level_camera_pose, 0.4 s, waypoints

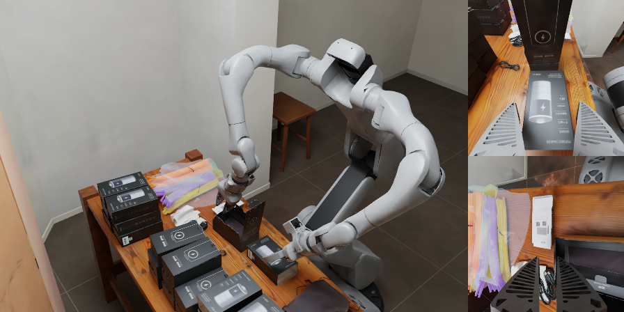R -51 1261 1467, -28 90 34, 58 44 -68, 32. L 162 1257 1209, -39 75 53, 80 0 59, 113. Base. Head 0 49. Camera 1353, 0 56 83, 100 0 0
R487815617472590534558544432032 L541814552461575553580500559113 B500500500 E500500

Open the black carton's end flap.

R485815618471590534558544432032 L541814552461575553580500559114 E500499
